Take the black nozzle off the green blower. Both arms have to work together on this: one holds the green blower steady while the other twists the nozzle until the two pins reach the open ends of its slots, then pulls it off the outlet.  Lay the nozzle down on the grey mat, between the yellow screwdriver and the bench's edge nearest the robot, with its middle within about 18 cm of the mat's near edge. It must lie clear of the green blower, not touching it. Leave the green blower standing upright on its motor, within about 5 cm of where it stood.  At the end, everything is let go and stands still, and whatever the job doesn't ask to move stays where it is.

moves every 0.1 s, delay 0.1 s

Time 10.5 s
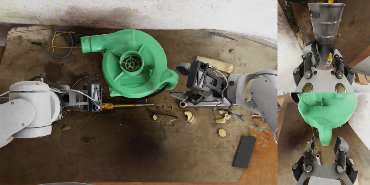C575 R523729319411539524526500596069e593661240 L451725302502596529504529404043e379667249

R508497499 L518508482e505498509
R510496498 L525511482499501500490e510500513
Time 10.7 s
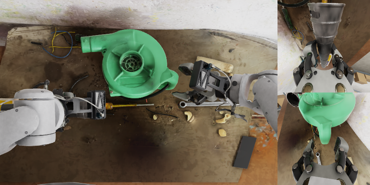C575 R525729319411539524526500596069e594660239 L453726298502596527503527404043e380667250

R512496498 L531512479498503499490
R509498499 L520508486
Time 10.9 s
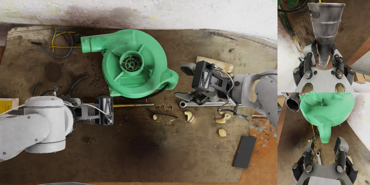C575 R526728319411539524526500596069e595660239 L458728294502596527503527404043e382667252

R508498498e503488503 L520510488e512498514
R509497498e504486503 L525514487e518500518
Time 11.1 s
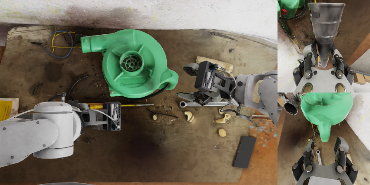C575 R527728318411539524526500596069e596659238 L462730292503596526503526403043e385669254

R513497498 L532514486
R510497499 L521509491
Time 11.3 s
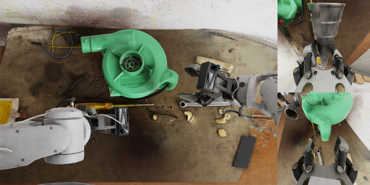C575 R529727318411539524526500597069e597657239 L468732289503596526503526403043e389669257

R509497499 L521511490e517499514
R510497498 L525516488e523499517
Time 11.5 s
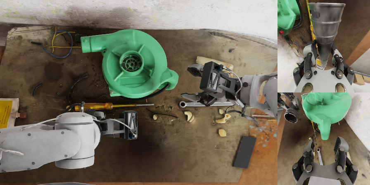C575 R530726317411539524526500596069e597656238 L472734287503597526503526403043e393670259

R512496498 L530517486
R509498499e503489502 L519511491
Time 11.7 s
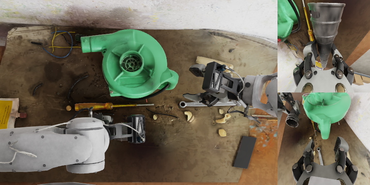C575 R532726317411539524526500597069e598656238 L477737285503596526503526403043e397670262

R508498499e502488504 L514513492
R508498499 L512517492e515495512
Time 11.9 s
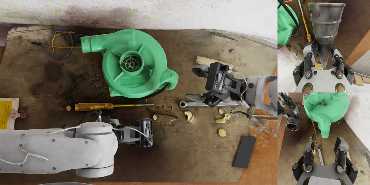C575 R533725317411539524526500596069e599654238 L481739284503596526502526404043e401672263

R508497500 L513518490e515492514
R508498499 L508513497
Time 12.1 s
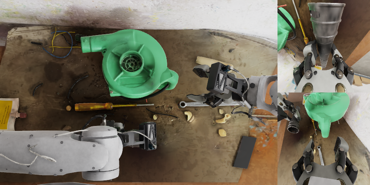C575 R534725316411539524526500597069e599653238 L484743282504597526503526403043e403671264

R506499499 L506509497
R505499499 L503509497
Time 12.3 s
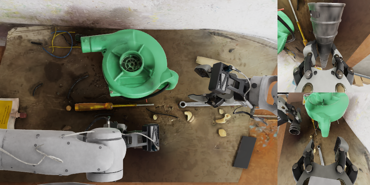C575 R535724316411539524526500597069e599653238 L485745282503596526502526403043e405671266

R505499500 L502509497e505492508
R506500500e499490505 L500510497e505489511
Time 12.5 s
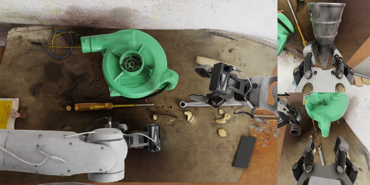C575 R535724316411539524526500597069e599652238 L486747281504597526502526403043e406671266

R506500500e499489506 L499507500
R505500500 L499507499
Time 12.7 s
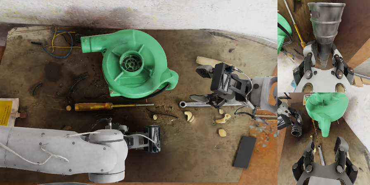C575 R536724316411539524526500597069e599651238 L486748281503597526502526403043e407669268

R504499501 L501508498
R504499500 L501507498e505494507
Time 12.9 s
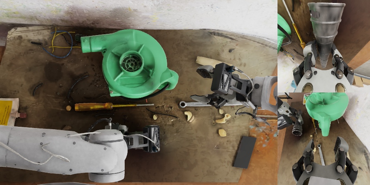C575 R536724316411540524526500597069e599651239 L486749282503596526502526404043e407668268

R504499500 L500504497e504493507
R504500501
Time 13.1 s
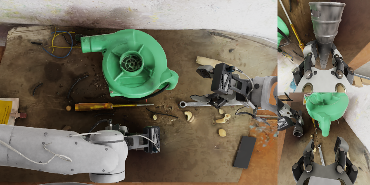C575 R536724316411539524526500597069e599650239 L486751281503597526502526403042e408668269

R504500501
R504500501 L500501498
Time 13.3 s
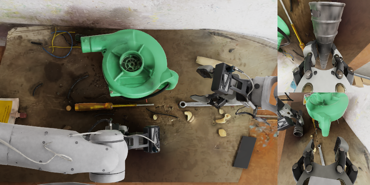C575 R536724316411539524526500597069e599650239 L486751281503596526502526403042e408667270

R503500501 L500501498
hold
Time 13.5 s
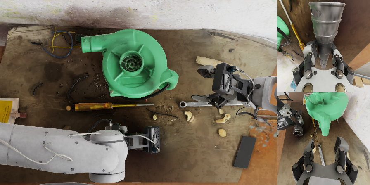C575 R537724316411539524526500596069e599650239 L486751281503597526502526403042e408667270

hold
hold
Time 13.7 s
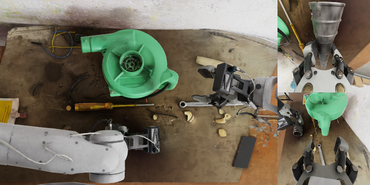C575 R537724316411540524527500596069e599650239 L485751281503597526502526403042e408667270

hold
L501500500500500500525
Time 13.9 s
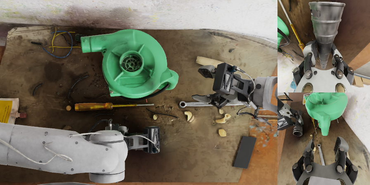C575 R537724316411539525527500596069e599650239 L486751281503597526502526403042e408667270

L500500500500500500525
L500500500500500500521
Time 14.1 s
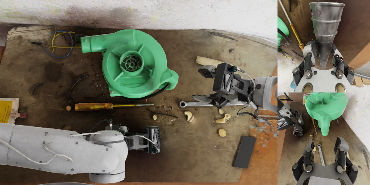C575 R537724316411539525527500596069e599650239 L486751281503597526502526403053e408667270

L500500500500500501505
hold
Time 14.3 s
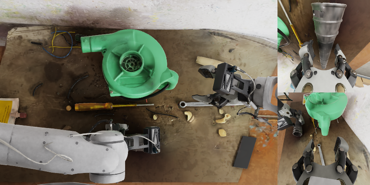C575 R537724316411539525527500596069e599650239 L486751281503597526502526403066e408667270

hold
hold
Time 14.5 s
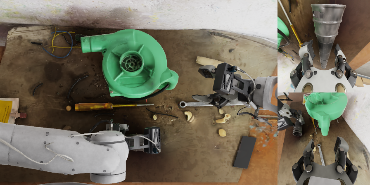C575 R537724316411539525527500596069e599650239 L486751281503597526502526403066e409667270

L499480498
L499458495
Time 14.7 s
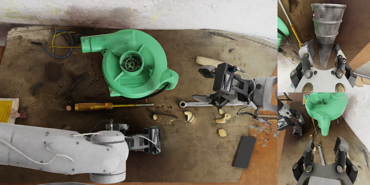C575 R537724316411539525527500596069e599650239 L485750280502597525502525403066e408666270

L502446496
L502447496e496470515
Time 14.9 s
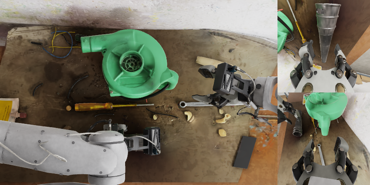C575 R537724316411539525527500596069e599650239 L485740279502597525502525403066e408663272

L502468498e499477512
L501488503
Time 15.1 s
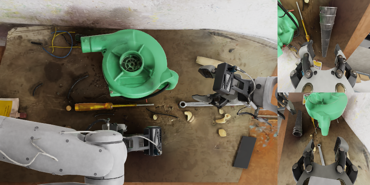C575 R537724316411539525527500596069e599650239 L486731278503597525502525403066e407659274

hold
hold
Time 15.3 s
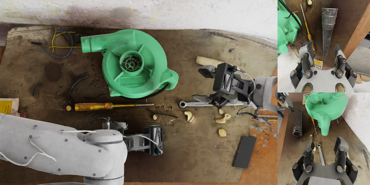C575 R537724316411539525527500596069e599650239 L486730278503597526502526403066e407657275

hold
hold
